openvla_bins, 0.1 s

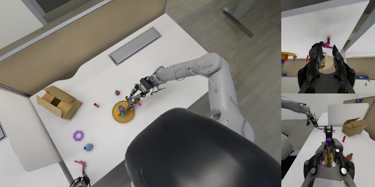R -52 19 821, -80 57 -18, -60 -76 24, 15. L -358 521 843, -22 -7 97, -87 46 -16, 27. Camera 1007, 0 -30 -95

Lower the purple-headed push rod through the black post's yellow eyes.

128 129 129 128 128 128 59 128 128 128 128 128 128 56
